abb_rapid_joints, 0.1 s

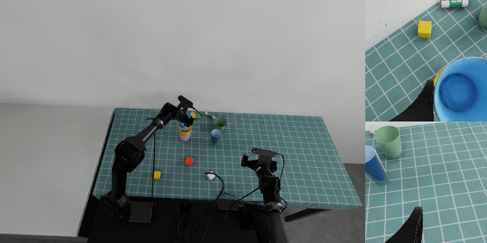R joints -6 39 -23 -1 27 3, 230 -325 219, 76 -10 -65, -14 -99 0, 99. L joints -32 111 -103 1 50 4, 446 26 213, 44 -32 -84, -59 -81 -1, 77. Camera -184 27 1086, 57 1 -82, 6 -100 3
T_ROB_R: MoveAbsJ [-5.7,39.4,-23.3,-0.9,27.5,2.6], vmax, fine, tool0;
T_ROB_R: g_MoveTo 98.8;
T_ROB_L: MoveAbsJ [-32.0,111.4,-102.7,0.5,50.4,3.6], vmax, fine, tool0;
T_ROB_L: g_MoveTo 76.5;

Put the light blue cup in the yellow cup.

T_ROB_R: g_MoveTo 99.8;
T_ROB_L: MoveAbsJ [-32.2,112.3,-99.5,0.7,45.7,2.8], vmax, fine, tool0;
T_ROB_L: g_MoveTo 65.4;
